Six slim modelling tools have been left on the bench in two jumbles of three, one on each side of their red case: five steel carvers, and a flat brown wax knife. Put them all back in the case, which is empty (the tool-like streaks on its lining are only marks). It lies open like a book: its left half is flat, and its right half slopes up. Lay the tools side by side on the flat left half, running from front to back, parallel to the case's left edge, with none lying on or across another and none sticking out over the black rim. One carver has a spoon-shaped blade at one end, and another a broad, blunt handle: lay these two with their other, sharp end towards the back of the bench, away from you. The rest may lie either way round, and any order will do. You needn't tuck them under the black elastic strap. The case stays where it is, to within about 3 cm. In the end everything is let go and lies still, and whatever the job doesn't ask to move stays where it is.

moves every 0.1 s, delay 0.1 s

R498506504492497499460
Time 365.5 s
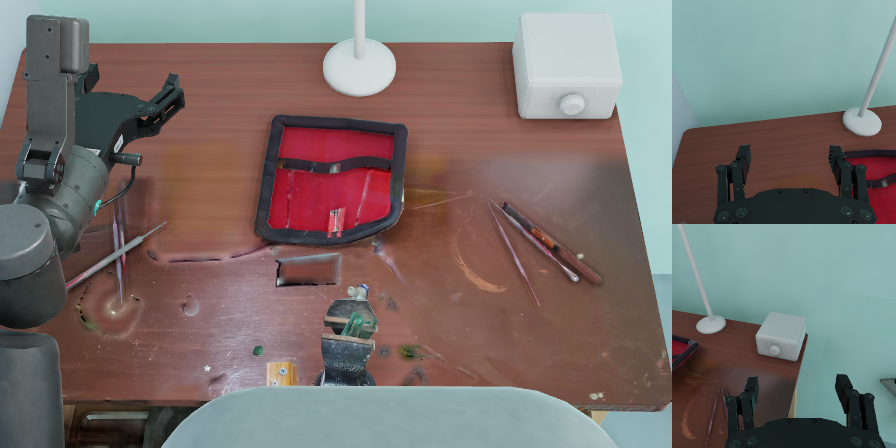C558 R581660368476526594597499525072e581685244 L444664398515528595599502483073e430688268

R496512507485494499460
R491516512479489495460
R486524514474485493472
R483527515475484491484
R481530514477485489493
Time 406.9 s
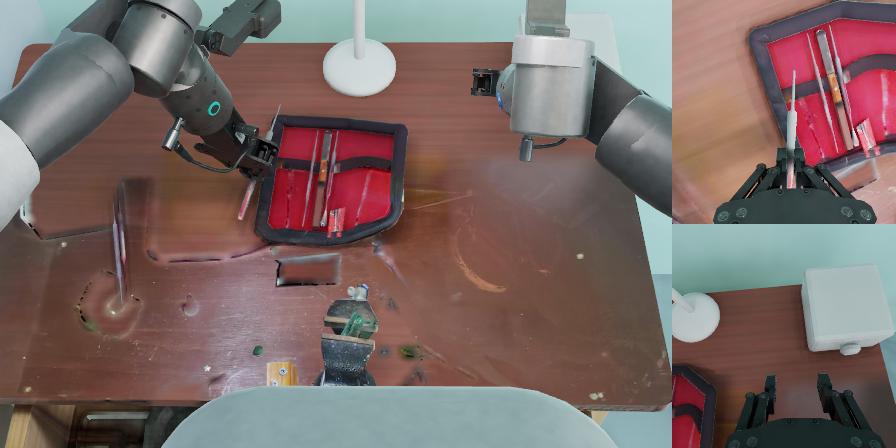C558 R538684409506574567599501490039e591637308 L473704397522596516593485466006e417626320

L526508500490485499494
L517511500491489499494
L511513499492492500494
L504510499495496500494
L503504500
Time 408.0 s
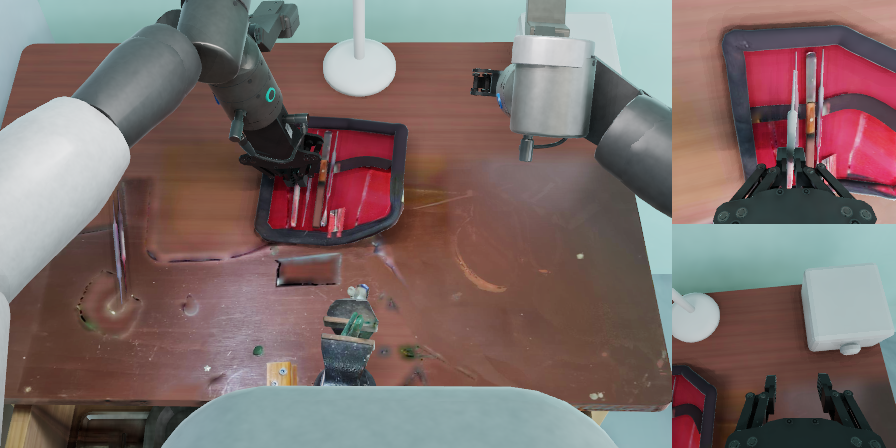C558 R538684409506574567599501490039e591637308 L481710397522597507597480484006e432629324

L501506500
L500506499500500500514
L500505499499500500509
L499503499499500500507
Le500505499
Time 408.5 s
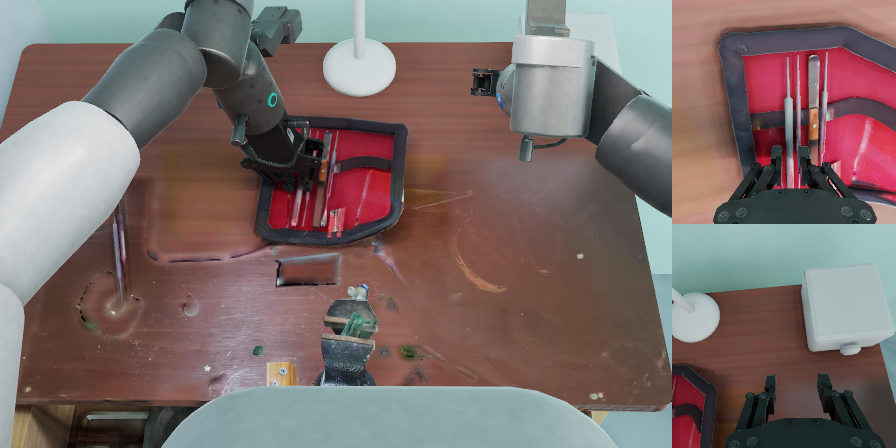C558 R538684409506574567599501490039e591637308 L481712397522597506597479484015e434630324

hold
L502500499
hold
hold
L500494500
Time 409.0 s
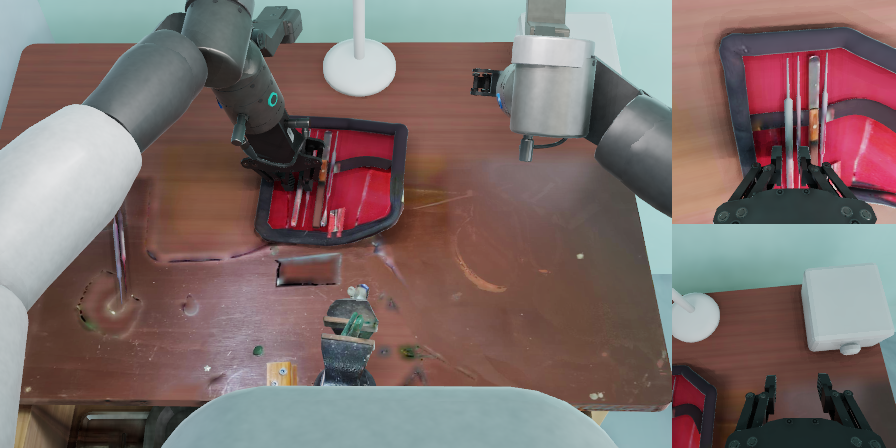C558 R538684409506574567599501490039e591637308 L481712397522597506597480484015e433631324

L500488500
L495485499504507501494
L491485496507514502494
L487488493507520503500
L485492492508524503500
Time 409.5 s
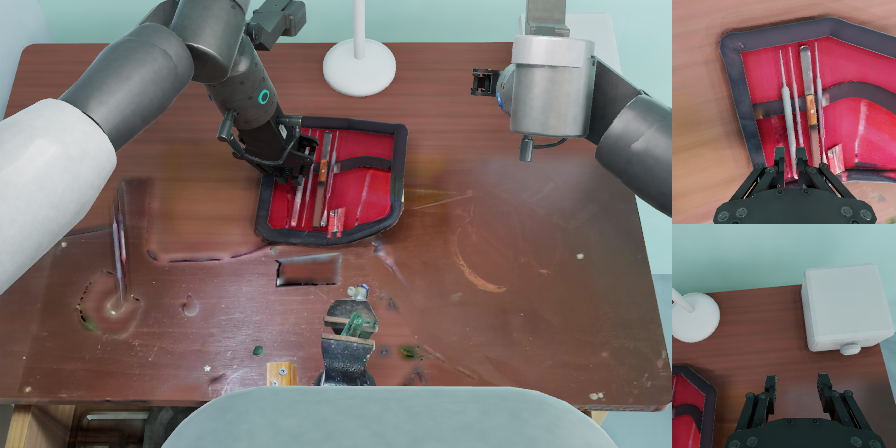C558 R538684409506574567599501490039e591637308 L479707396521597509593483466010e426627323

L481495492507525504500
L482496492506524503500
L482496493505526502500e486470497
L479497494505528502500e489467497
L471498496505532505500
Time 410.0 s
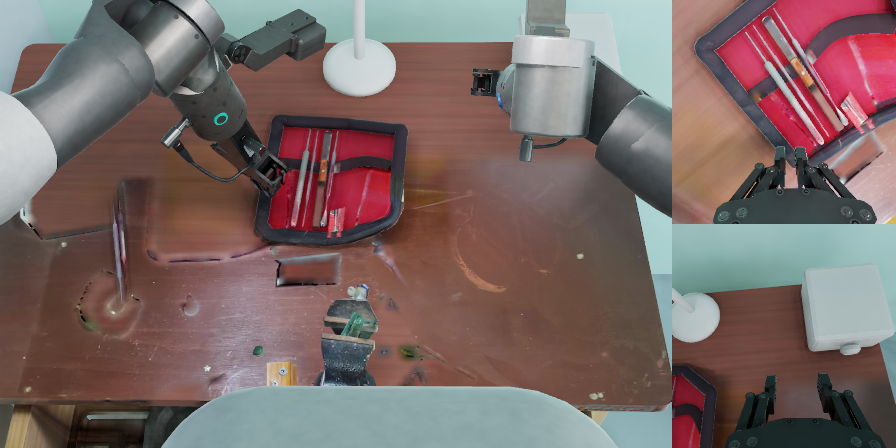C558 R538684409506574567599501490039e591637308 L471705392522597510566493425010e417618321

L471498496505534505500
L471498497504535505500
L472499498503535505500
L472500500503535506500
L474499501503535506500
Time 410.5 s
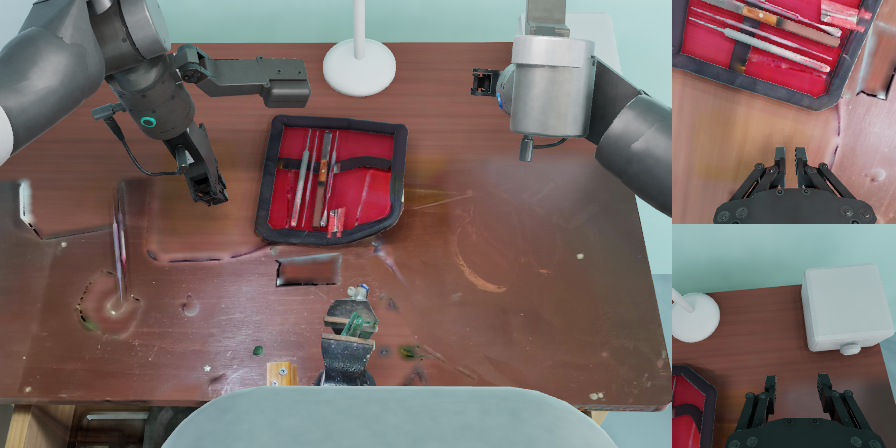C558 R538684409506574567599501490039e591637308 L459705390519598504514502401010e415609320

L474499503503534507500
L474499504503534507500e499505500
L475500505504535508500e497505500
L477501505504534506500
L477502506505534507500
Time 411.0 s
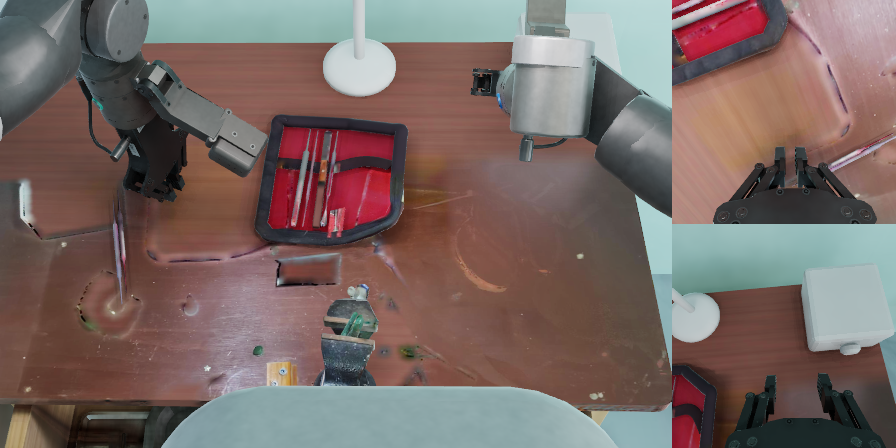C558 R538684409506574567599501490039e591637308 L445705391507600501445505417010e415609320

L474502508507534508500
L476502508508534508500
L477502507507533507500e482502493
L482503506506528506500e480507493
L488506506506523503500
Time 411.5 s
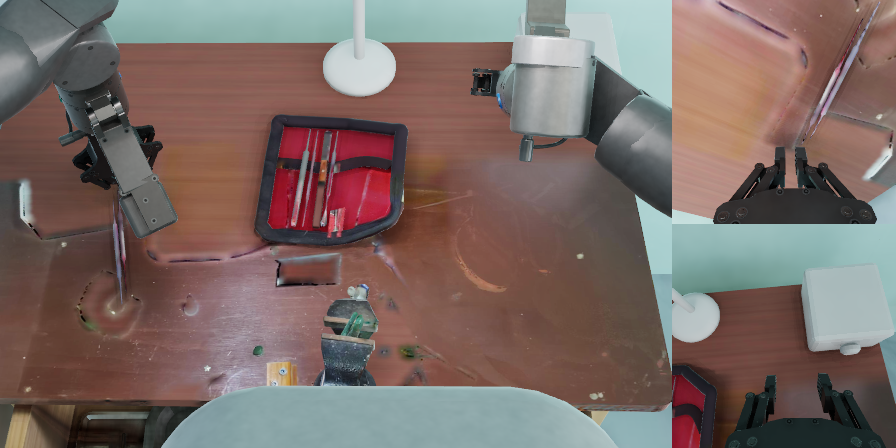C558 R538684409506574567599501490039e591637308 L433706395496599513409502459010e412608318

L493509503504517502500
L492511502503512502500
L496508501502507501500
L498504498e495506498
Le496505499
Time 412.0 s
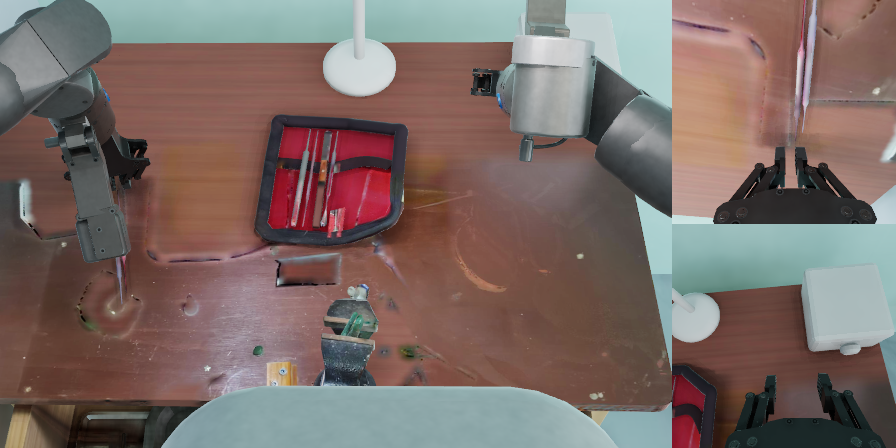C558 R538684409506574567599501490039e591637308 L430710397496598521402500482010e408610317

hold
hold
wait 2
L498502497498499500500
L497504496497499500500
L497505496497499500500
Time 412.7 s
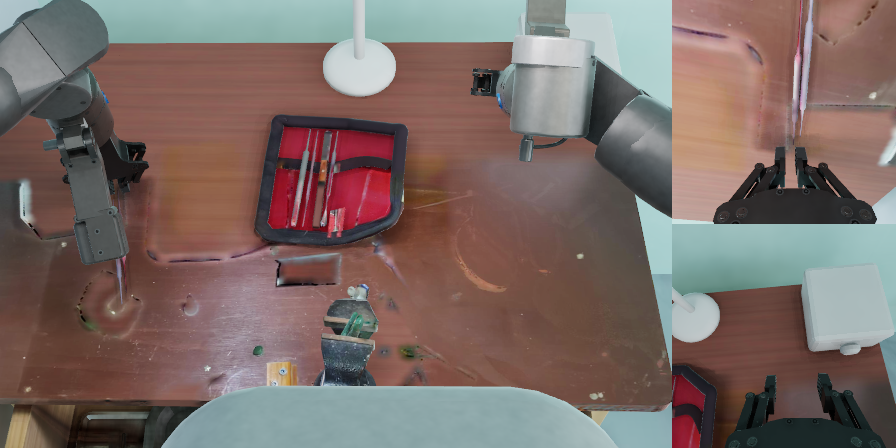C558 R538684409506574567599501490039e591637308 L429710396497598518402500481010e407612316

L499507498
L500508500
L501507500
L500506500
L500506501e499508500
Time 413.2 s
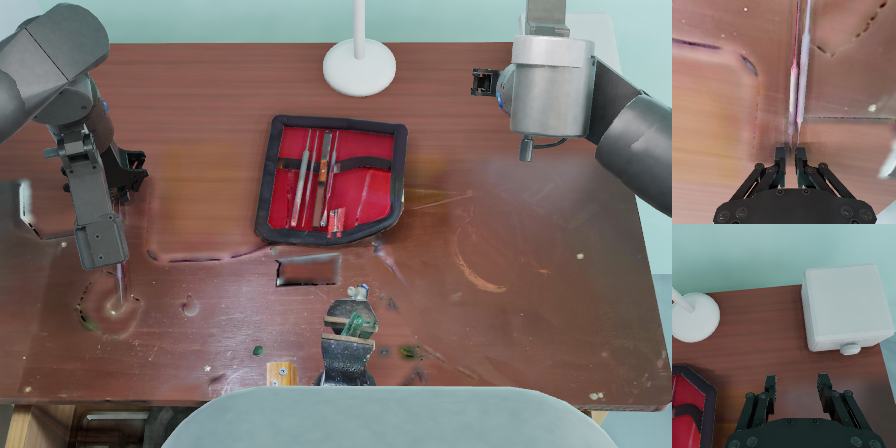C558 R538684409506574567599501490039e591637308 L429714395497599516402500481010e408614317

L500506501e500508500
L501506500
L500500500
L500500500
L500499500
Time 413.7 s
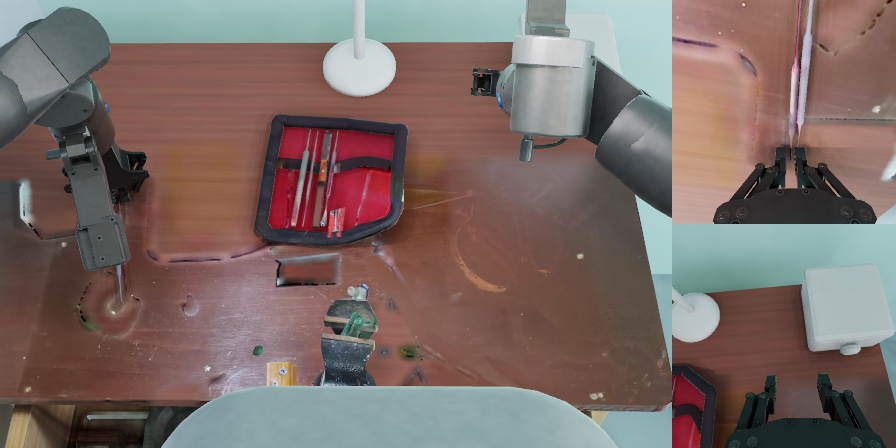C558 R538684409506574567599501490039e591637308 L429714396497599517402500481009e408615317

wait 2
L501502500
L501503500
L500503500500500500491
L500503500500500500491
L501502500
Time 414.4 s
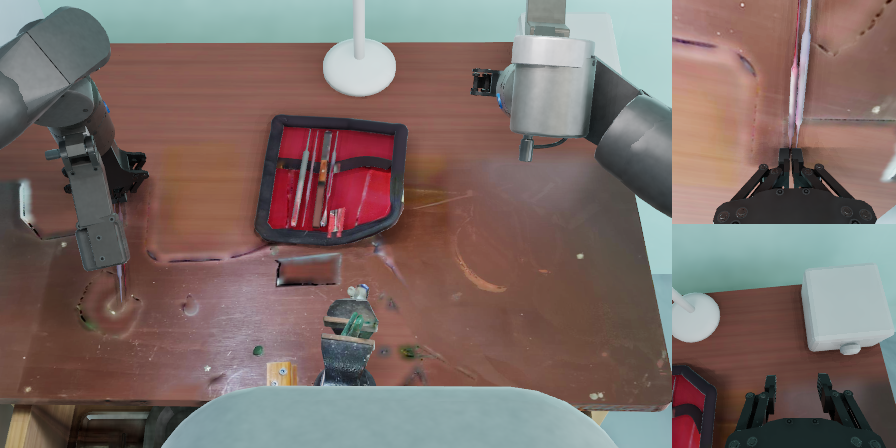C558 R538684409506574567599501490039e591637308 L429715396497599517402500481003e408615317

hold
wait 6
L500492499
L500483499
L510477506501502499498
L520478511502504499498
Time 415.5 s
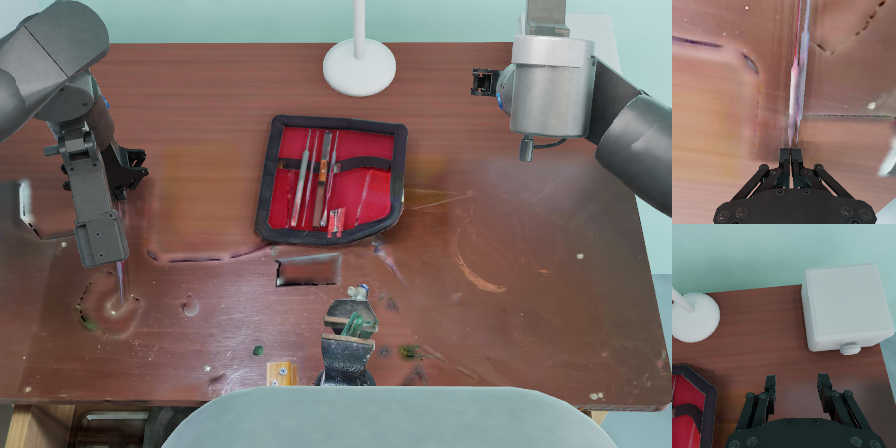C558 R538684409506574567599501490039e591637308 L430710396497599516402500481002e410614318

L539483518504507498498
L550487522505508497498
L559490523505510497498
L560492523505510497498
L560493522505510497498
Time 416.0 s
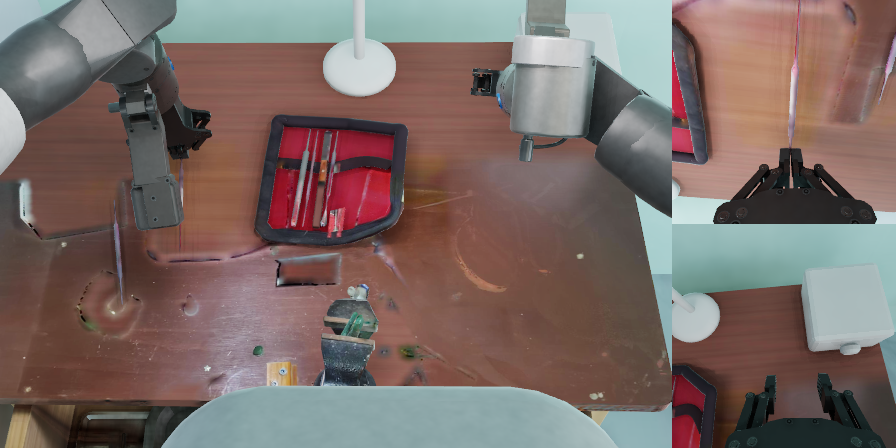C558 R538684409506574567599501490039e591637308 L451705405503597523400504495002e420613322

L557494521506509497498
L551496517506508497498
L545498514505507497498
L532504510504504498498
L522509507503503499498
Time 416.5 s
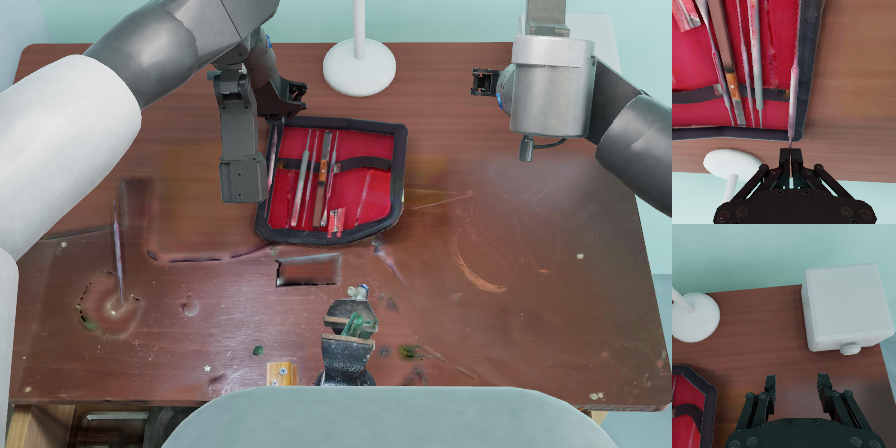C558 R538684409506574567599501490039e591637308 L476703415512594531401509510002e437618325

L510507504
L503502501
L499499501
hold
L499499501
L499499501
L499499501
L499499501
L499499501
L499499501
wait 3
L499504499500499500498
L499508497
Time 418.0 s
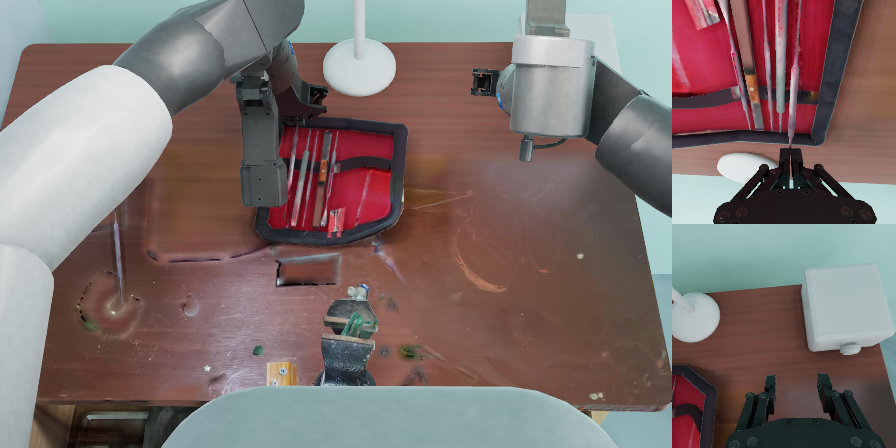C558 R538684409506574567599501490039e591637308 L480706416512593533401509512002e441621325

L501512496
L501513497
L501510498
L501508498
L502506498499499500514
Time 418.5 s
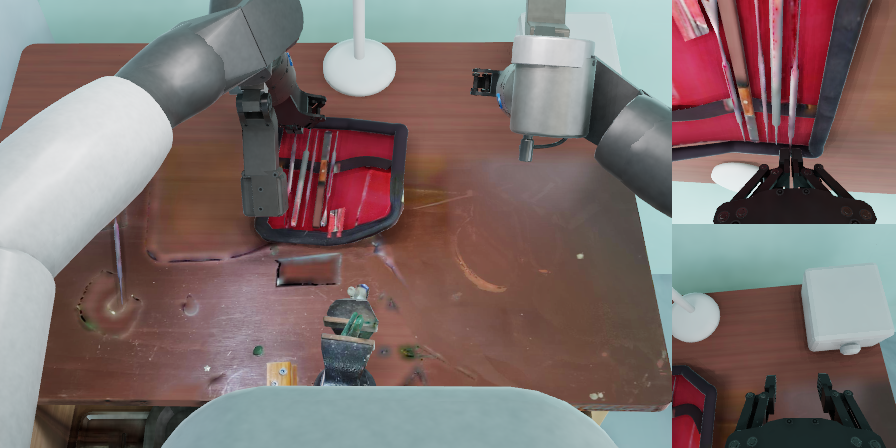C558 R538684409506574567599501490039e591637308 L480710416512593533401509511002e441622325

L502505498499499500508
L502503498
L502502498
L502502498
L502501498
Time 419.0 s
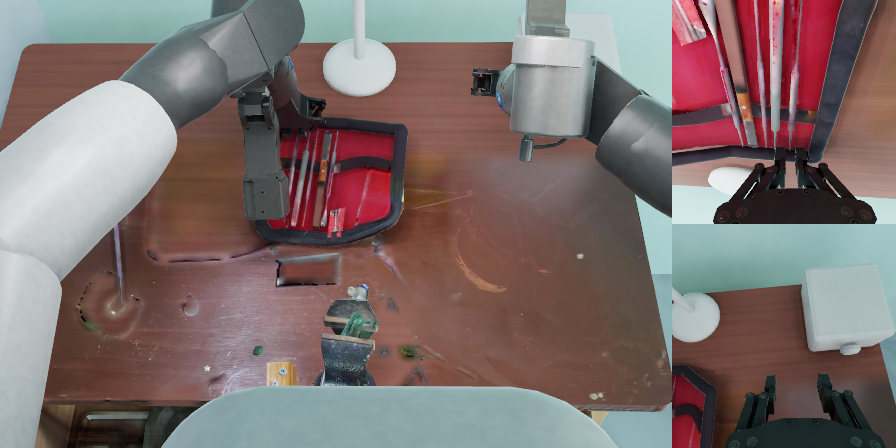C558 R538684409506574567599501490039e591637308 L480711416512594533401509510010e442623325

L502501498
L502501499
hold
L502501499
L503501498
L502501498
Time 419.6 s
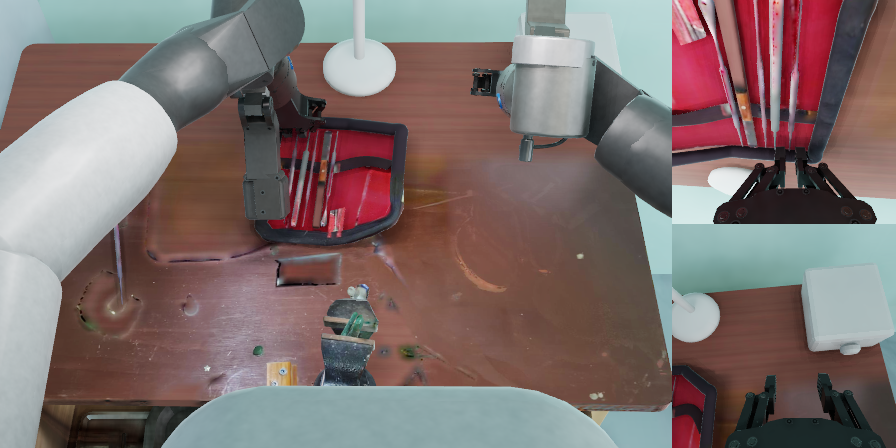C558 R538684409506574567599501490039e591637308 L480711416512594533401509510009e442623325

L502501498
L501501499
hold
hold
L500494499
